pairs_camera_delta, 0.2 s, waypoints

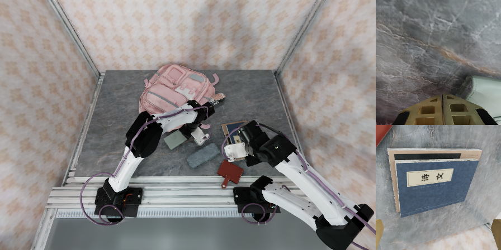R 246 82 757, 6 0 100, -30 -96 2, 97. L -6 42 936, -20 37 91, -64 65 -40, 0. Camera 849, 0 -49 -87

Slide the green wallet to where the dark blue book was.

R: grip=-1 | L: position x=-19 y=+15 z=-8 rotation rx=-2.5 ry=-1.6 rz=+0.9
